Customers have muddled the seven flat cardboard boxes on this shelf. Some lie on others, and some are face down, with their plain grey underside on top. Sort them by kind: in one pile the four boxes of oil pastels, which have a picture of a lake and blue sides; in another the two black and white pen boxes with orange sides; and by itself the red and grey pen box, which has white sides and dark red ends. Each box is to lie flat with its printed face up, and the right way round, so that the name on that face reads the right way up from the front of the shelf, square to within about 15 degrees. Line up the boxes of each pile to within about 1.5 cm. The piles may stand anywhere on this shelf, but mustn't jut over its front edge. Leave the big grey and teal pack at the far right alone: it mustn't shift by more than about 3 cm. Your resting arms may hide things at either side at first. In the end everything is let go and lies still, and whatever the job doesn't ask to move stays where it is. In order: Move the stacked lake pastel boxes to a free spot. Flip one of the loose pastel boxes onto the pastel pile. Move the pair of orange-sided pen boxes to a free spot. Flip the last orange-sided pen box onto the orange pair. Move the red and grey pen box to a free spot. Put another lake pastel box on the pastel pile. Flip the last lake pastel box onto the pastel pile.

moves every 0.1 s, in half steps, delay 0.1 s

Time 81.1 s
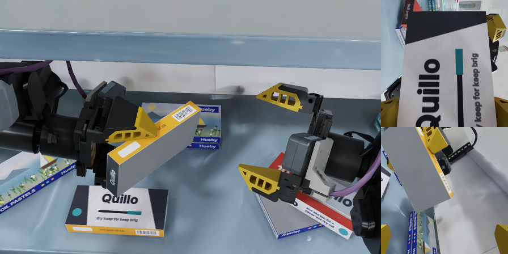C546 R521595343406500533518417553092 L486599336598520497520402496071

R513520489479498492500 L478546478535512507490
R511520487477498492500 L479546482531512510490
R511520485477498494500 L479542482531514512490
R511516487477500494500 L481540481529514512490
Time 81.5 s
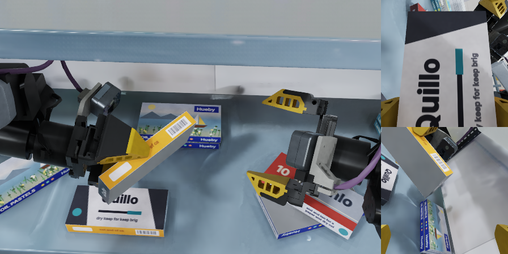C546 R524598344407509536517423562092 L483603335597526496523408467071

R513516489479502494500 L481540483529514512490
R515516491477504492500 L481536485527516514490
R517518493475506492500 L479534486527516514490
R518522495471508492500 L479532488529516516490
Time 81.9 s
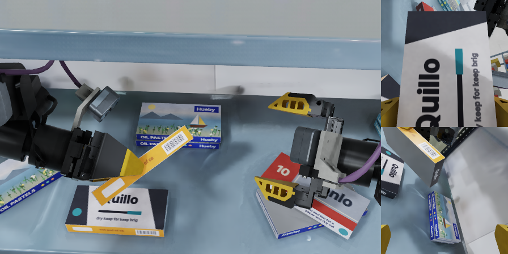C546 R527600343409517539516429569092 L481607334594534496526422444071

R520528494467510492500 L479528488529516516490
R522528496465512493500 L481524489531516516490
R524526498465514493500 L479520492533518515490
R524524498465514493500 L479516494537518517490
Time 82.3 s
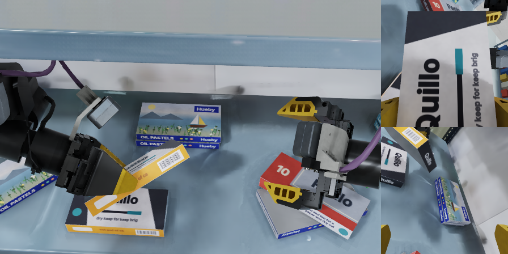C546 R532604343414528543519440577092 L479611333590544495527437427071

R524524498465516495500 L480516496540518519490
R524524498467518494500 L480514498542520519490
R524524498467520494500 L480516500542520519490
R524520500466522497500 L480516502540520519490
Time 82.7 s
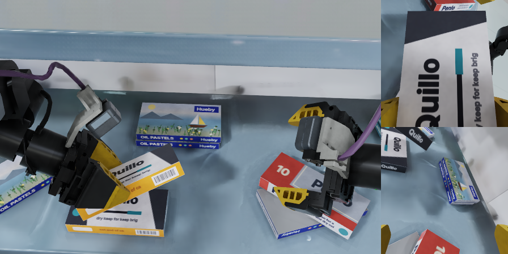C546 R536609343421540546524451584092 L476612333585553497523458412071

R526516504468524496500 L480518502540522521490
R526516504468526498500 L482518501540522521490
R527520506468526498500 L482518501540524521490
R527520506468528498500 L482518503540524523490
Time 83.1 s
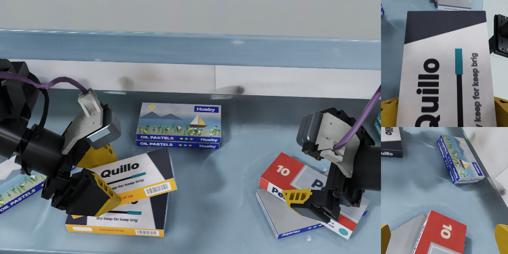C546 R541613342430552549534463587092 L473614334578563501517481403071

R529518506470528498500 L482518501538524523490
R529516506472530498500 L484520501536524523490
R529516508472530498500 L486520499532524524490
R525514508476528500500 L490524497524520520490
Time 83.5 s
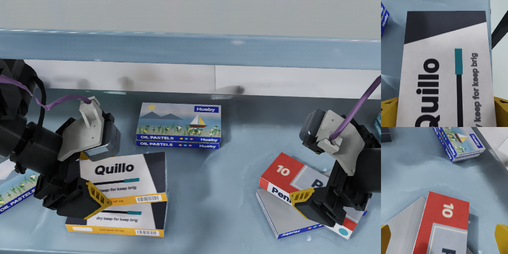C546 R546617342440562551545474585092 L470615335570571508506505400071

R521512508480526500500 L492528497517516517490
R515510507484522501500 L494540494501510510490
R511508507486516503500 L497550490488506505490
R504504506492510503500 L499550486480502502490
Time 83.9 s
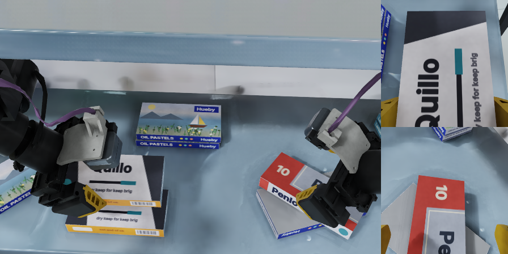C546 R551620342450569552557481580092 L469616336565575512497518402071

R500504506494506504500 L501550486476500500490
R496504506494504504500 L501550488474500500490
R494506506496502506500 L501552486472500500490
R492504507496500506500 L503548484474500500490
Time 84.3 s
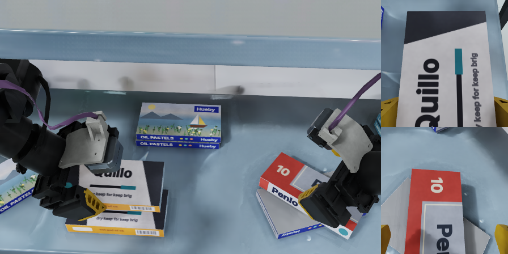C546 R553621341454572552561483577092 L469619337565576509496515401071

R490510507496498506500 L503546482474498498490
R490516505495496508500 L503544482476498498490
R488520505493496509500 L503544482474498498490
R488518505493494509500 L503542484476498498490
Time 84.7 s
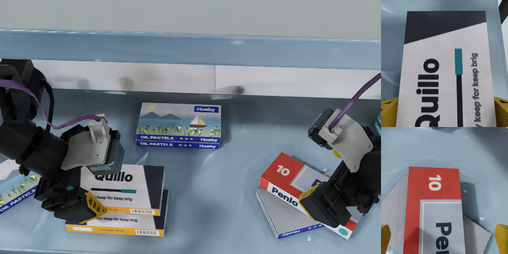C546 R553622341455573551562485577092 L469622337564576506496511401071

R488514503495494508500 L503536482478498498490
R486510503497494508500 L503532482480498498490
R486506501498494506500 L502530480480498498490
R486506501500494506500 L503530482480498498490
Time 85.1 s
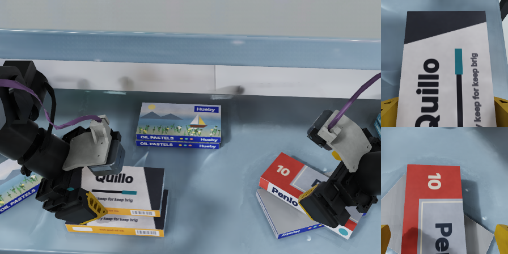C546 R553623342454574550563487577092 L469623337564576504496509401071

R486506501500494506500 L503530482480498498490
R486504501500494506500 L503524484482498497490
R488504501500496506500 L503512488488498499490
R488500503500496506500 L503502492494498498490
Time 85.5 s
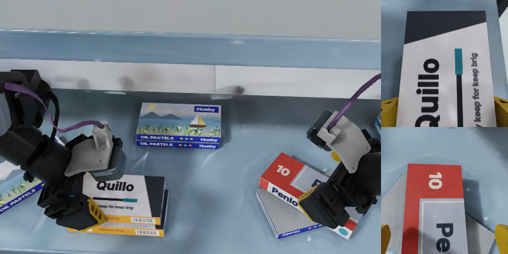C546 R553624342453574549562488577092 L469626336564577499496503400071

R492498503502496504500 L504500494
R494496504 L504500494
R498496504 L502498496
R500496504 L502496496
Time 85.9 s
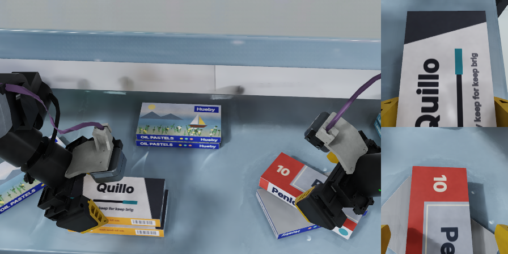C546 R552624341451573548561490578092 L469627335564577499496502400071

L502496496
L502496496
L502496496
L502498496
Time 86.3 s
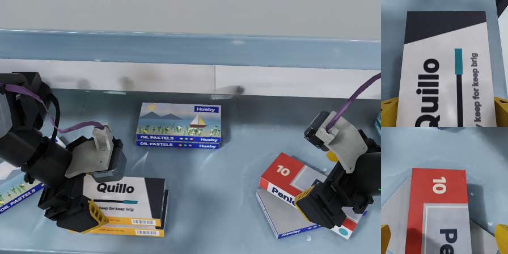C546 R552624342451572548561489578092 L469627335565576499497501400071

L502498496
hold
hold
hold
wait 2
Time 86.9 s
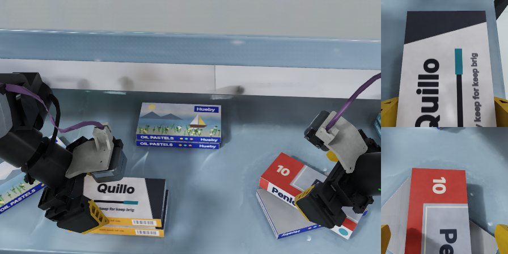C546 R552624342451572548561489578092 L469627335565576498497500400071

R500502500 L500498500500500500522
L500498500500500500522
R500504498 L500498500500500500520
R500506498498500500500
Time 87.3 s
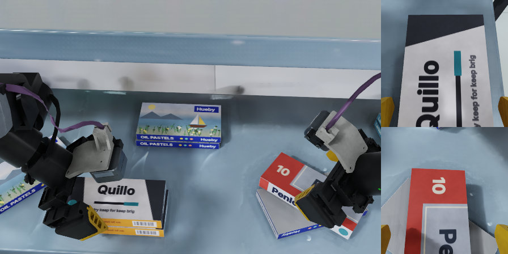C546 R552624342451572549561489578092 L469626335565576498497500400092

R500518496492500503500
R500528496488500503500
R498528496488500503500
R498530494488500503500
R498526494488500503500
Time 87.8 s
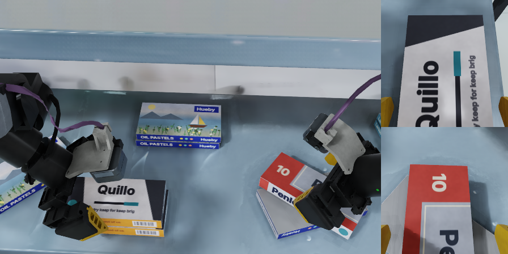C546 R552626342450574546561493579092 L469626335565576498497500400092

R500526496488500503500
R500524496490500503500
R498524494490500503500
R498524494490500503500
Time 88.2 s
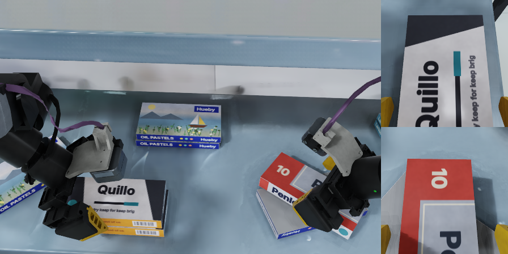C546 R552629342449575543561497579092 L469626335565576498497500400092

R498524494488500503500
R498518494490500503500
R498512494494500502500
R498508494
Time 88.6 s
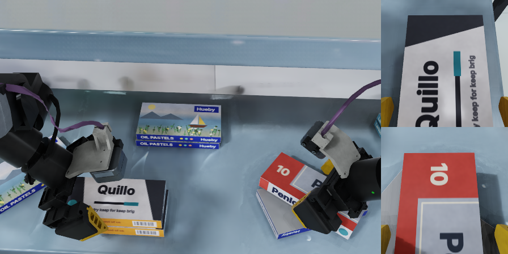C546 R552632342448576540561500579092 L469626335565576498497500400092

R498508494
R498508494
R498508494
R498506494
R500502496
hold
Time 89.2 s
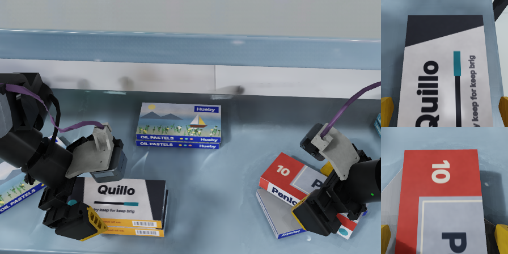C546 R551633341448576539561501579092 L469626335565576498497500400092

hold
R500500498498500500460
R500502498498500500460
R500502498498500500460
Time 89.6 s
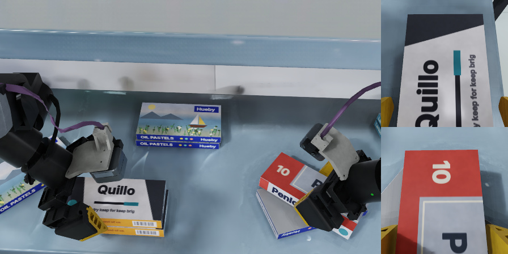C546 R551633341448576539561501579070 L469627335565576498497500400092

R500500498498500500460
R500500498498500500460
R500500498498500500460
R500488498 L500484502510500499500
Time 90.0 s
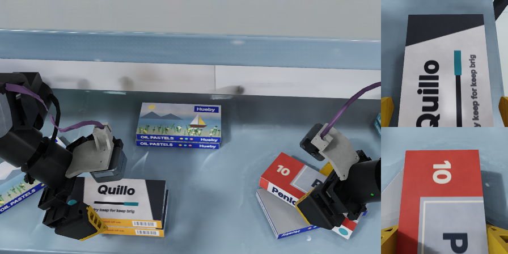C546 R551633341448576539561501579066 L469626335565576498497500400092

R500476498 L500468502518500501500
R502460502 L500454502526500500500
R504446506502500502490 L500448504528500500500
R511444515505496508490 L500462502520500500500
